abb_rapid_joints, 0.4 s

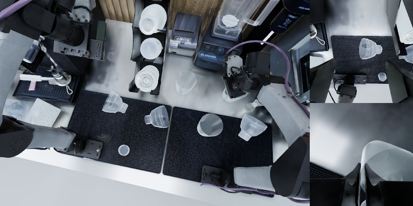R joints 6 94 62 -32 -8 -26, 353 -265 80, 42 18 -89, 53 -84 8, 6. L joints -14 85 106 -85 -6 -13, 277 249 300, 45 -1 -89, 0 -100 1, 87. Camera 17 -15 740, 31 7 -95, 21 -98 0
T_ROB_R: MoveAbsJ [6.0,94.0,62.3,-32.5,-7.6,-25.6], vmax, fine, tool0;
T_ROB_R: g_MoveTo 6.0;
T_ROB_L: MoveAbsJ [-14.2,85.5,106.3,-84.5,-5.8,-13.2], vmax, fine, tool0;
T_ROB_L: g_MoveTo 87.0;

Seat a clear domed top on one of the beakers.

T_ROB_R: MoveAbsJ [5.9,94.0,63.6,-35.1,-7.6,-25.4], vmax, fine, tool0;
T_ROB_R: g_MoveTo 34.8;
